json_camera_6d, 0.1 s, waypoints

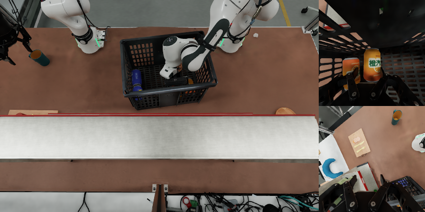R -549 -195 639, -5 54 84, 38 -77 52, 81. L 119 -113 1035, 19 56 81, -98 9 17, 77. Camera 1019, -1 -32 -95
{"right": {"position": [-0.549, -0.195, 0.639], "rotation": [-0.922, -0.347, 0.169, 0.383, -0.766, 0.517], "gripper": 0.081}, "left": {"position": [0.119, -0.113, 1.035], "rotation": [-0.027, 0.822, -0.568, -0.982, 0.085, 0.169], "gripper": 0.077}}

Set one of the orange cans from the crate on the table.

{"right": {"position": [-0.549, -0.194, 0.639], "rotation": [-0.922, -0.347, 0.172, 0.385, -0.765, 0.517], "gripper": 0.080}, "left": {"position": [0.113, -0.098, 1.054], "rotation": [-0.030, 0.809, -0.587, -0.980, 0.092, 0.177], "gripper": 0.077}}
